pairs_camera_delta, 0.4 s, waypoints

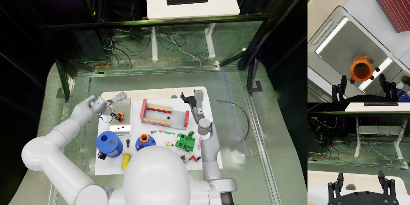R 216 -58 1139, -18 -73 66, 98 -19 6, 70. L -241 84 1201, 20 25 95, 73 61 -32, 69. Camera 1229, -2 -43 -90

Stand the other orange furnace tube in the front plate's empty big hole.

L: position x=+7 y=+5 z=+33 rotation rx=+0.2 ry=-0.2 rz=+0.1 grip=+1
